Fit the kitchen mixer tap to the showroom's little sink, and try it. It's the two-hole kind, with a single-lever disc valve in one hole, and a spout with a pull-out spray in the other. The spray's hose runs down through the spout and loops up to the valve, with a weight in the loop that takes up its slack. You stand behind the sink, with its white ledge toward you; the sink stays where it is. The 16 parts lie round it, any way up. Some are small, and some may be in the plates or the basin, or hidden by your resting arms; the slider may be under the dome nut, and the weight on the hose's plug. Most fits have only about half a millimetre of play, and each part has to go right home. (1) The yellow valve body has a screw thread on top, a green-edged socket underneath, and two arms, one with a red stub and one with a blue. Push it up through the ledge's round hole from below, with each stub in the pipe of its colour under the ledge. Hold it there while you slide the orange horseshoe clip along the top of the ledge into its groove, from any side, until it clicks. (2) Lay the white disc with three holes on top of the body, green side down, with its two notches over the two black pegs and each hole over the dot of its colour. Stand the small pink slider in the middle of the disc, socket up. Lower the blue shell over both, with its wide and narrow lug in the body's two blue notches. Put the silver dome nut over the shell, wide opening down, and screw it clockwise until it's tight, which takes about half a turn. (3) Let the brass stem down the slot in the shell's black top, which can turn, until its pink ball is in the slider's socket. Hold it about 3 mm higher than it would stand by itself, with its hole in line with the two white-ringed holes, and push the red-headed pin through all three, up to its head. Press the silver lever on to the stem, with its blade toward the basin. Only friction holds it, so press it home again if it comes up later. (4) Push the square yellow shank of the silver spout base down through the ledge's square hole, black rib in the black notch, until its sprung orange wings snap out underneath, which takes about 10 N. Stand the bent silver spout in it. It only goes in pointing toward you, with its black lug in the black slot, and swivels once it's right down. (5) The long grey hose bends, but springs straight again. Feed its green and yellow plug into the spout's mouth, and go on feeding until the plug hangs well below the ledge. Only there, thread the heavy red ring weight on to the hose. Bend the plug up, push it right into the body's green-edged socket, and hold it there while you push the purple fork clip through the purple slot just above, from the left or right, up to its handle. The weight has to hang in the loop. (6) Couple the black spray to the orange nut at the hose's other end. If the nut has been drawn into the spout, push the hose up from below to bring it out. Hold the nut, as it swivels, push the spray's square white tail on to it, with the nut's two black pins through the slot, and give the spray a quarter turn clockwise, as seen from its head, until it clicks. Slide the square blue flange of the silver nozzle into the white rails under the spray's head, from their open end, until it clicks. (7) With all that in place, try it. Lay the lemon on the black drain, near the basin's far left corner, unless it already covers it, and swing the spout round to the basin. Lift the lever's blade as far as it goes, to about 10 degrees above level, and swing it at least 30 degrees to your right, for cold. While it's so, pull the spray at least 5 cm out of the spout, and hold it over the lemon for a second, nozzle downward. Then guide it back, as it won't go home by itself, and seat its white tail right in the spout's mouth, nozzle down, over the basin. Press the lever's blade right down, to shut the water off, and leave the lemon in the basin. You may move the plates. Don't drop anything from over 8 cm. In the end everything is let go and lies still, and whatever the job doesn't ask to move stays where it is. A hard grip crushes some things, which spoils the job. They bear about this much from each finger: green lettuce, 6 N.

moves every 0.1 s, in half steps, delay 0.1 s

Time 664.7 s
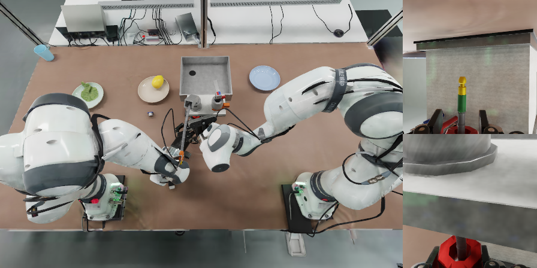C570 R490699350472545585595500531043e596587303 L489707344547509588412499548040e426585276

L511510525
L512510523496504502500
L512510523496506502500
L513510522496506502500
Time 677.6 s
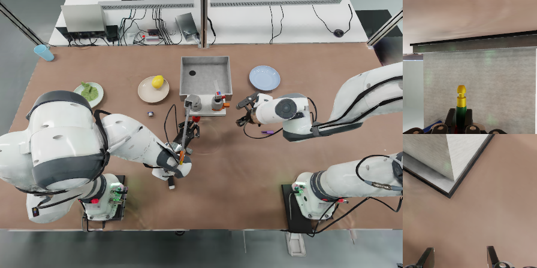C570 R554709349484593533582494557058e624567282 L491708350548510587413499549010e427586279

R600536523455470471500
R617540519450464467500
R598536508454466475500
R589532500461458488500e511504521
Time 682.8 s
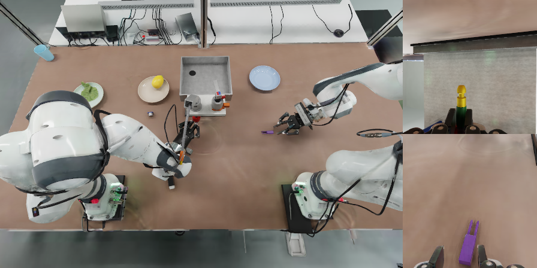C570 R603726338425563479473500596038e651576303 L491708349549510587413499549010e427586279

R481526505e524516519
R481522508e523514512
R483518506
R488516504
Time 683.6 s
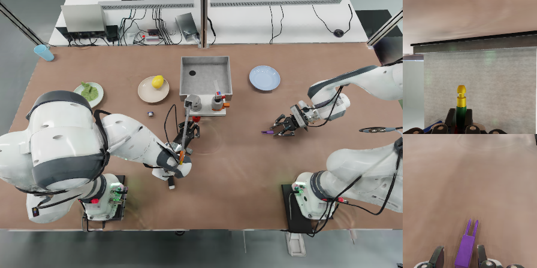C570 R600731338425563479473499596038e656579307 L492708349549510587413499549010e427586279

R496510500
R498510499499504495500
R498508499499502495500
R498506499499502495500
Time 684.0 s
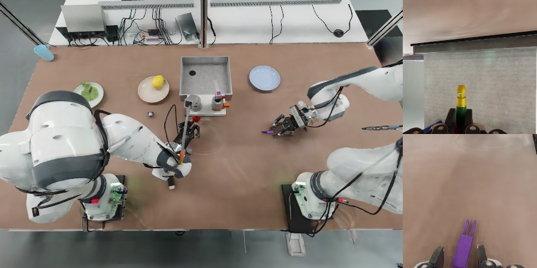C570 R599731338424562481474498597038e659581308 L492708349549510587413499549010e427586279

R497506498
R498506499
R498506499
R498506499
R498506499
R498506499
R498504496
R498502496
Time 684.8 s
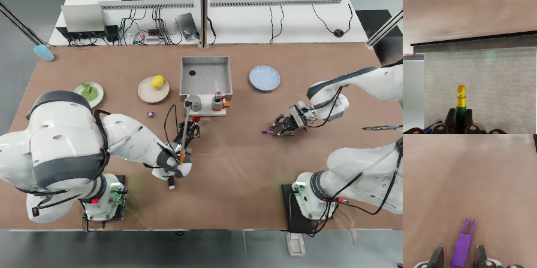C570 R599732339425563481474498596038e659581308 L492708349549510587413499549010e427586279

R499502495
R501500494
R501500494
R501500494
R500500493
R500500493
R500500493
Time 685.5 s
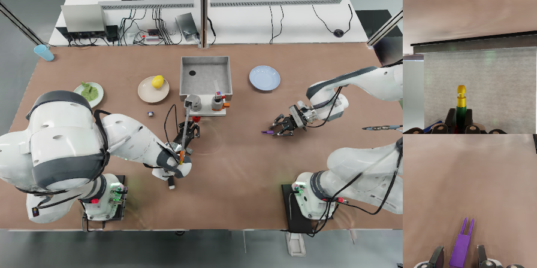C570 R599732339425564481474499597038e659581308 L492708349549510587413499549010e427586279

R501500494
R501500494
R501500494
R500500496
R500500496
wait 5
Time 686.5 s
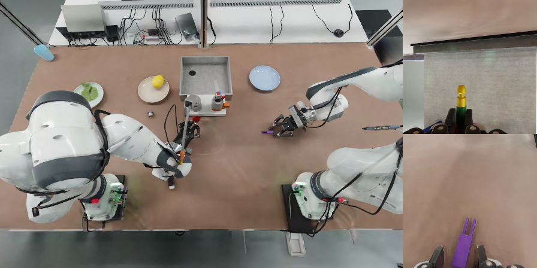C570 R599732338425564481475500597038e659581308 L492708349549510587413499549010e427586279

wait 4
R500498500500500500462
R500498500500500500462
R500498500500500500463
R503500499501500498478
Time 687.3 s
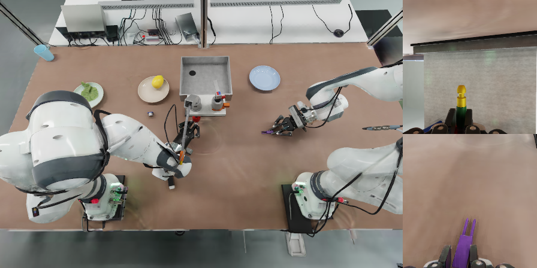C570 R599732338425564481475500597019e659581308 L492708349549510587413499549010e427586279

R503500499501500498485
R503500499501500498485
R503500499501500498485
hold
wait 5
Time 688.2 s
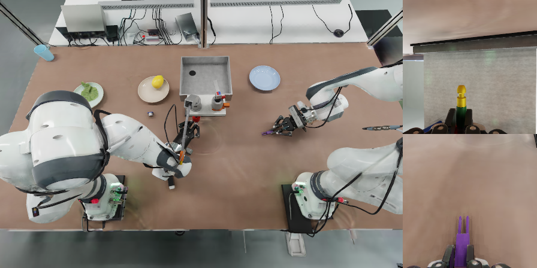C570 R599732338426564481475500597015e659581308 L492708350549510587413499549010e427586279

hold
hold
hold
hold
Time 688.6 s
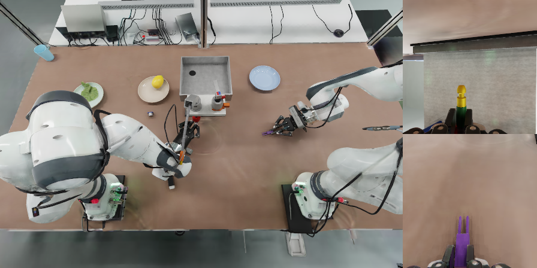C570 R599732338426564481475500597015e659580307 L491708350549510587413499549010e426586279

hold
L500500500497500493490
L500502500493498489490
L498504499485496475490
Re523508497 L498506499479492464490
Re530508497 L499508497476492458490
L502510497474490454490
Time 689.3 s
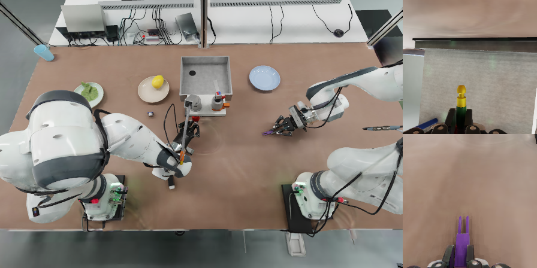C570 R599732338426565481475499597015e659580307 L491708350548510587413511547010e426586279

L503510495475490452490
L502512497476488451490
Re546520502 L502512497476486451490
R497502498e551522500 L502514497477486449490
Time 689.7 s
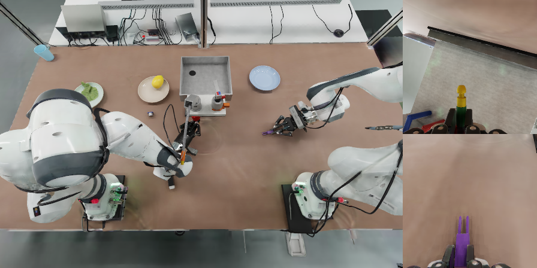C570 R600732338427566482475499597015e661580306 L493708350548510587417537542010e426586280

R495504501 L501516498477484449490
R495504501 L500520500479484450490
R496504500 L502522501479482450490
R495504501e541520501 L502524501479482450490
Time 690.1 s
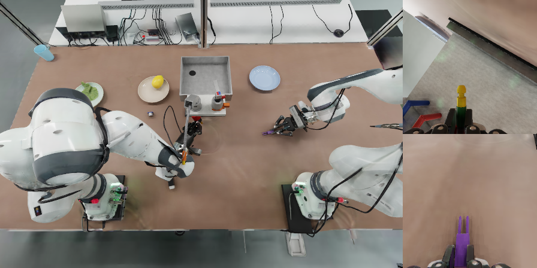C570 R600732338426565482475499597015e665581305 L495707349547508588427560533010e426587281

R495502501e545522499 L503526499479482450490
R495502501 L503524499480482448490
R495502501 L503524499480482448490
R496504500 L502524501480482448490
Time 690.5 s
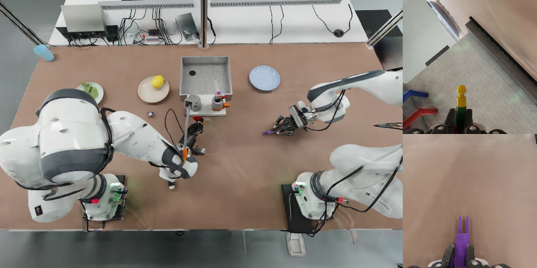C570 R600732338427565481475499597015e669582304 L498708349544507589443579523010e428589282

R494504499e540522499 L503524502481482449490
R493502500e543522498 L504524500481482449490
R493500500 L504524500483482448490
R495500501 L505522499483482448490
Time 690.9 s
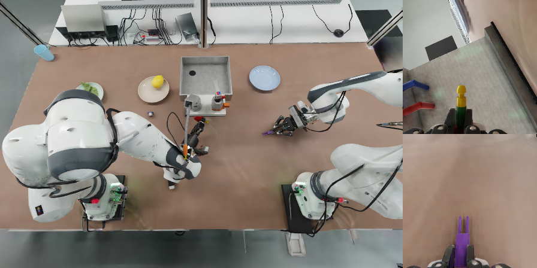C570 R600732338427566481474500597015e671584304 L500708349542505591461591513010e430591283

R496502500 L505522499483482448490
R496502500e532518498 L507522497483482448490
R496502500e533518496 L507522497484482446490
R496500500 L507522497485482447490
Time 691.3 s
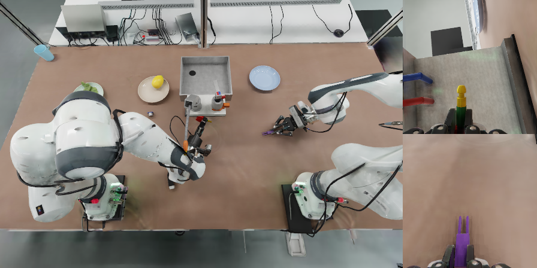C570 R600732338426565481475499597015e674585304 L503708349539502592484599504010e432593285

R496500500 L507522497485482447490
R497502498 L506524494485482447490
R494480499 L506522494485482447490
R494458499e501478463 L506520494485482447490
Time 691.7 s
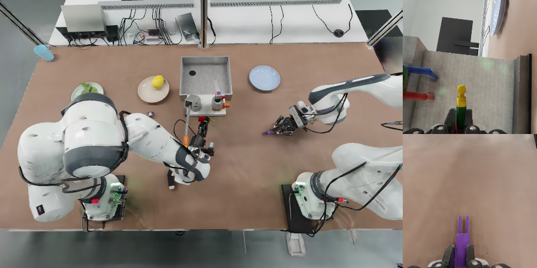C570 R600732339426565481475499597015e677586302 L507707349534499594514599496010e434597286

R479434499498500496490e474454450 L503518495488482453490
R472420497495502492490 L501518494490482459490
R470416491494500487490 L500518493490484462490
R483442485495500485490 L495522492491486472490
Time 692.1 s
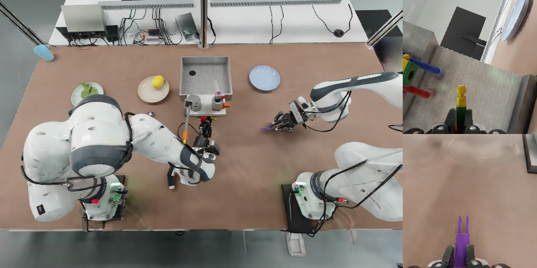C570 R595724341425564483477498597015e678584298 L510706349529498596533594492010e435599286

R474454485495502481490 L492522493493488473490e515530518
R460460490495506481490 L492520493492486470490
R442454496496508479490 L493520491492486467490
R456466499497506482490e395452461 L493522491493488473490
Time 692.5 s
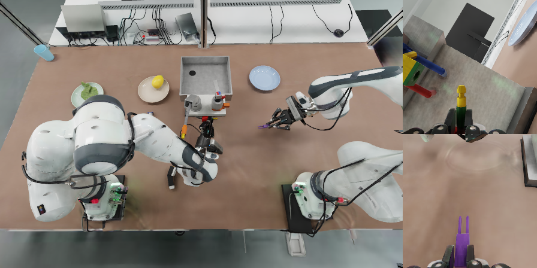C570 R587713341429568484478501598015e667574290 L512705349526496596548587490010e436601288

R457470502499508483490 L493522491493486473490
R453470509501510487490 L493520489494486471490
R440460515502512489490 L493518489493486468490
R449464516503510495490 L493520489495488474490
